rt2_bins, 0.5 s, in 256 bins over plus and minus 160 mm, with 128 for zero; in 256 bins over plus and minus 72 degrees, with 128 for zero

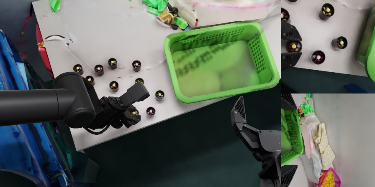R 473 -234 351, 95 11 -29, 12 -99 1, 108. L 452 79 26, 28 -31 -91, -74 -67 0, 27. Camera 206 11 1015, 31 6 -95, 19 -98 0

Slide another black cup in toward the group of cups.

0 128 128 128 128 128 128 0 152 133 129 128 128 128 217
